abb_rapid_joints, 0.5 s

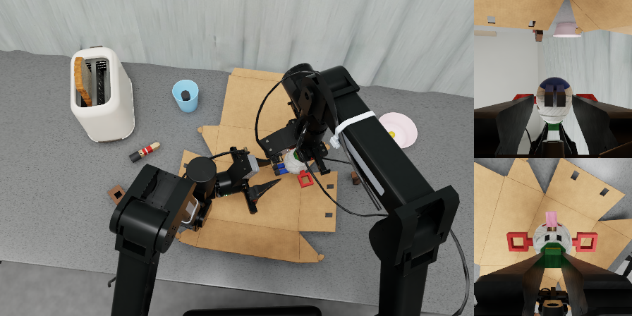R joints 21 121 115 -82 1 -85, 389 -107 226, -1 -1 -100, -96 -28 1, 18. L joints -23 130 48 74 51 8, 369 -47 152, 27 -96 -10, 96 27 -1, 46. Camera 60 52 956, 40 -2 -92, -2 -100 1
T_ROB_R: MoveAbsJ [21.4,121.3,115.3,-82.0,1.3,-84.7], vmax, fine, tool0;
T_ROB_R: g_MoveTo 17.7;
T_ROB_L: MoveAbsJ [-22.8,129.9,48.2,73.7,51.3,7.7], vmax, fine, tool0;
T_ROB_L: g_MoveTo 46.3;

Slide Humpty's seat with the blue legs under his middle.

T_ROB_R: MoveAbsJ [21.4,121.4,115.3,-82.0,1.3,-84.7], vmax, fine, tool0;
T_ROB_R: g_MoveTo 0.0;
T_ROB_L: MoveAbsJ [-23.8,130.3,49.6,72.0,49.8,7.3], vmax, fine, tool0;
T_ROB_L: g_MoveTo 0.0;
